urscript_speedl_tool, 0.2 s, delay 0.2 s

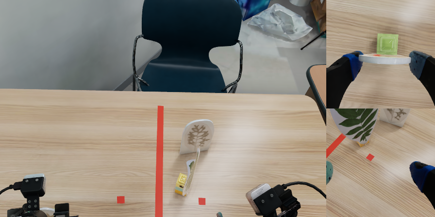R 181 624 252, -39 55 74, 86 -9 51, 92. L -246 722 256, -6 87 49, 99 -1 13, 57. Camera 789, 2 77 63, 100 -3 0

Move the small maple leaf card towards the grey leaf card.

speedl(in_tool([0.000, 0.000, 0.000, 0.00, 0.00, 0.00]), a=5) # right
rq_move(0) # right
speedl(in_tool([0.001, 0.002, 0.001, 0.00, -0.01, 0.00]), a=5) # left
rq_move(211) # left
